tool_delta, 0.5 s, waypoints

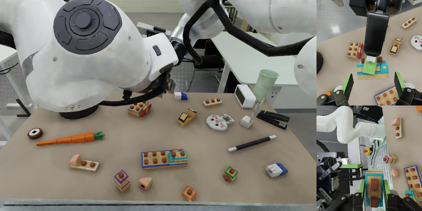R -13 299 473, -50 50 -71, 12 85 51, 32. L -15 283 443, 17 68 71, 96 5 -28, 76. Camera 562, 1 62 78, 100 -1 0

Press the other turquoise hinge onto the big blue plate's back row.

R500500500500500500468 L498499489500499500499
